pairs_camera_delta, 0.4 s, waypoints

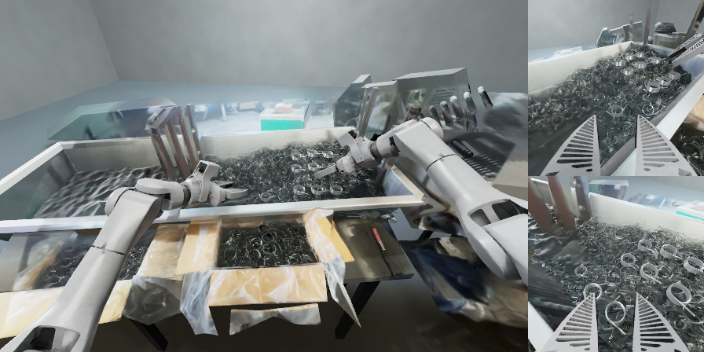R 238 -16 861, -44 26 86, 77 -38 51, 63. L -100 46 794, 50 -1 86, 81 35 -47, 63. Base. Camera 776, 0 -81 -59

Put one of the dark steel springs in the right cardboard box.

R: grip=+1 | L: position x=+0 y=+0 z=+0 grip=+1 | base forward=+18 left=-8 turn_left=-0.6
